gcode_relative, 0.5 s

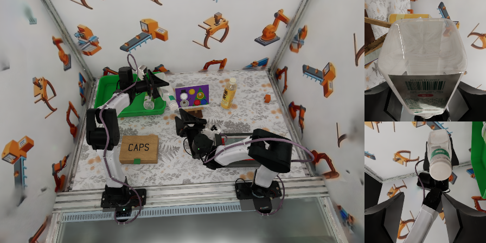R 284 27 231, 98 16 6, 0 33 -94, 57. L 464 91 212, 34 -93 -16, 0 -17 99, 55. Camera -193 27 950, 52 -1 -85, -5 -100 -2

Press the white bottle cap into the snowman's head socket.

T1 G91 G1 X-0.5 Y-0.3 Z0.4 A0.0 B0.0 C0.0 S57.9
T2 G91 G1 X-0.5 Y0.0 Z0.4 A0.1 B-0.4 C0.5 S52.7
